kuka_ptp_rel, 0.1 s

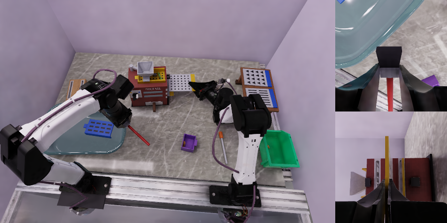R joints 7 129 53 75 -30 90, 486 -118 104, 79 62 -1, -1 0 -100, 4. L joints -31 84 72 -70 -11 -82, 233 161 145, 22 9 -97, 78 -62 12, 25. Camera -104 -37 849, 49 3 -87, 7 -100 1

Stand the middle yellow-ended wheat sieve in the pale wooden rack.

R: GRIP(0.0)
L: PTP_REL {A1 -2.60, A2 0.54, A3 0.24, A4 -0.07, A5 0.16, A6 0.12}
L: GRIP(0.0)
